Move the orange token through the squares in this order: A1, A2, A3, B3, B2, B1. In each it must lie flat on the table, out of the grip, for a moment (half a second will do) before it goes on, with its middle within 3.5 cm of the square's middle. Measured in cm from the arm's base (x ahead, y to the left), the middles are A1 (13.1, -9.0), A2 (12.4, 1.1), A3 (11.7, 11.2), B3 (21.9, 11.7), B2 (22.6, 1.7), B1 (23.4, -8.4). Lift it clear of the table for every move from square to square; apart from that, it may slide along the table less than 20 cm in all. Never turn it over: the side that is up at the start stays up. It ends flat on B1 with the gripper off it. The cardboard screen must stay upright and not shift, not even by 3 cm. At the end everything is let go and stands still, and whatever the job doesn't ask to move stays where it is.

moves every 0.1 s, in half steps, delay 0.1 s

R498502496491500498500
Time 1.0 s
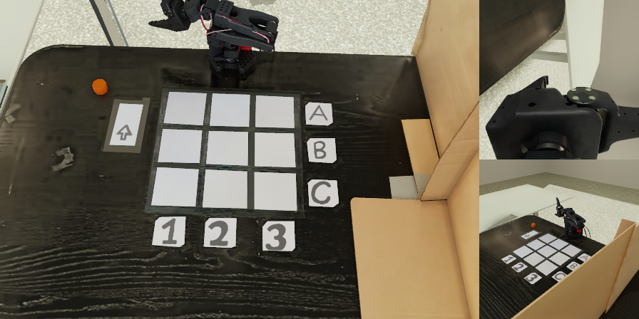C558 R450672452412542521540591488115

R498508490486500495500
R496510483475502491490
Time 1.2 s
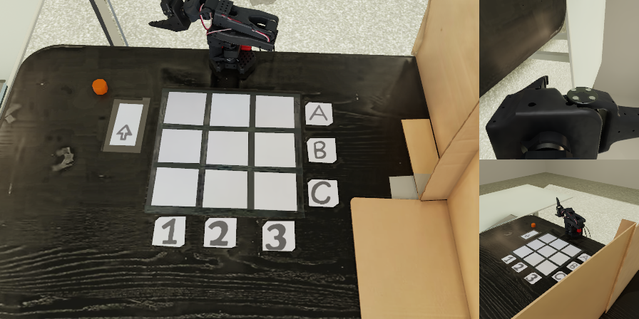C558 R450672452413544521541590484115

R493514478467502486490
R490514475465502485485
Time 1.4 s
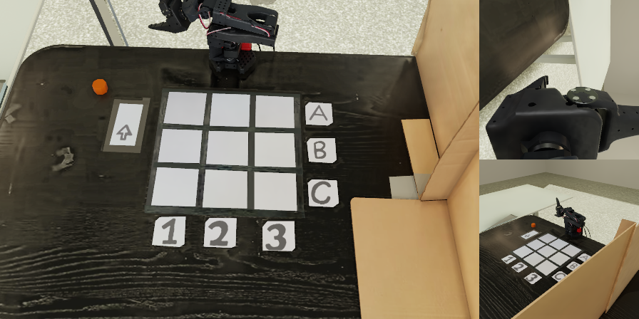C558 R450673450414549517544586475110

R490516475467504486491
R489514474468504485488
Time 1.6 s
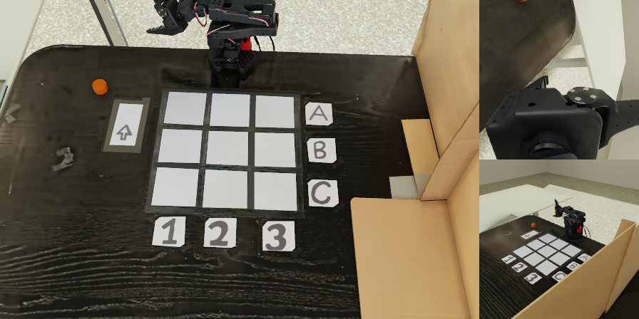C558 R448675448417555512548580463102

R489516474468506482492
R486514474469508481487
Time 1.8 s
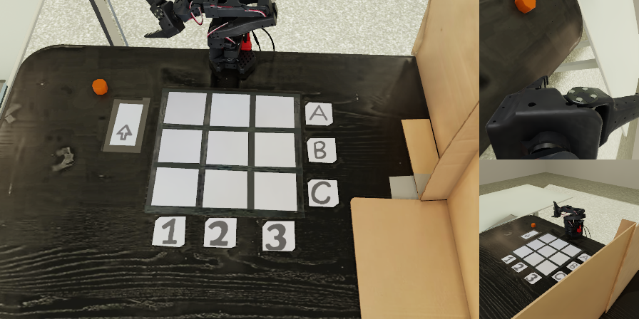C558 R447676446421561508551572453095

R484514473470508479491
R483514471472510480487
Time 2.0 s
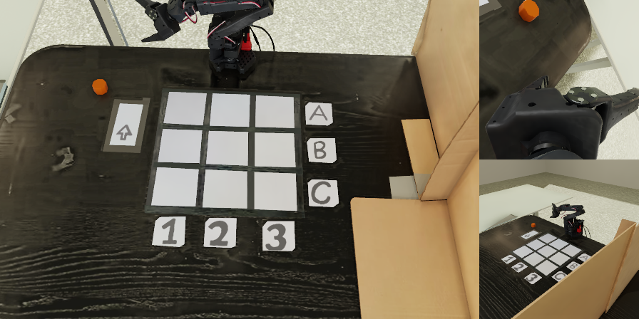C558 R446677443426567504554563443088

R481516470472512480491
R480516469473514479487
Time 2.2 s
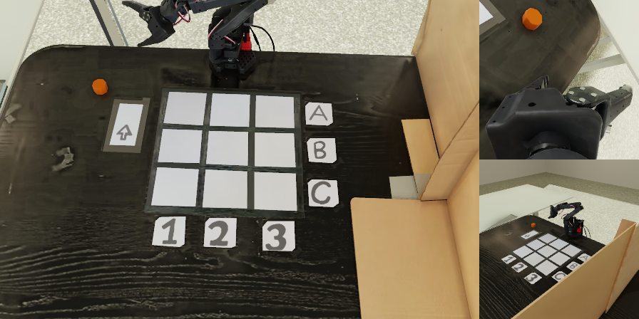C558 R444679441430572500555553435081

R477514466475514477491
R477516466477514474487
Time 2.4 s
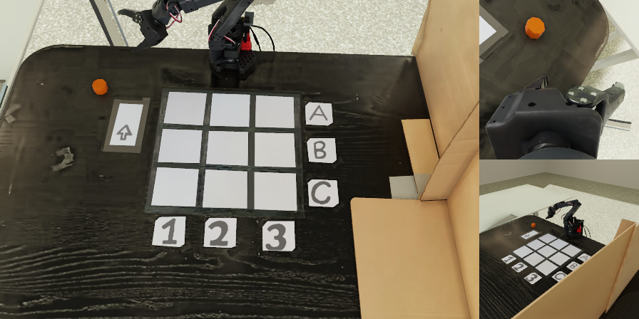C558 R441680438435576496553542427074

R478516464480516471490
R475516462481516473494
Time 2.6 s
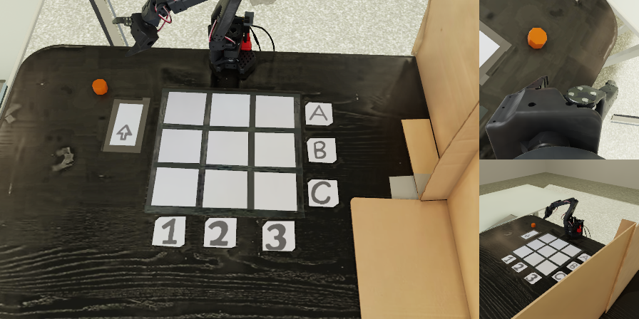C558 R437681434441580493552532421066

R472516459483518474500
R472518456484520473500
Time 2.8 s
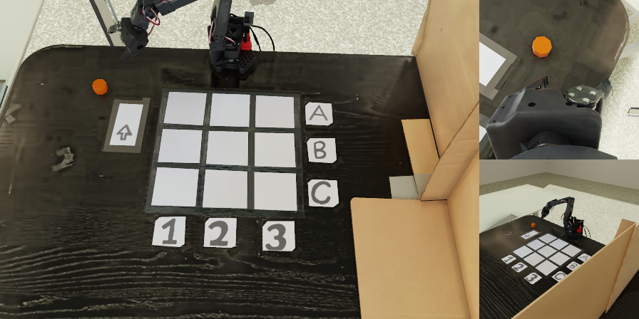C558 R434683431447585491549521415063

R473516458489518474500
R486510471495510482500
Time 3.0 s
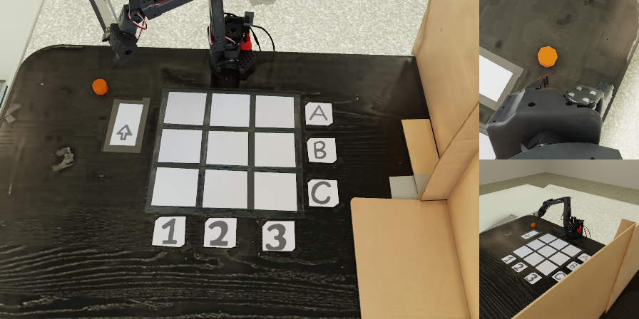C558 R431684427455589490543512411063

R490508475496508486500
R489508474495512485500
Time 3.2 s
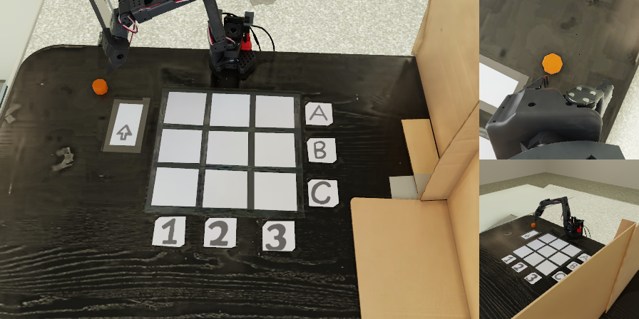C558 R429685424459590489541508409063

R490508475496510486500
R492506479498506490500
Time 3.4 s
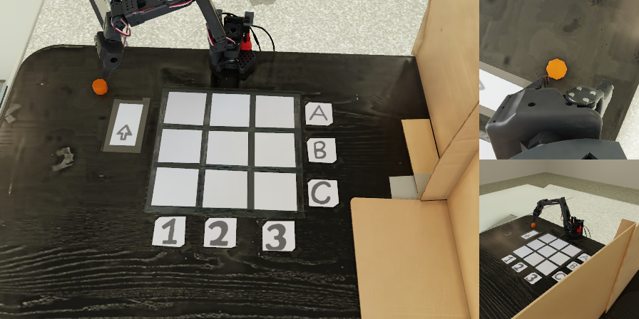C558 R427686422463592489537504407063

R495506482498506490500
R501504487498504493500
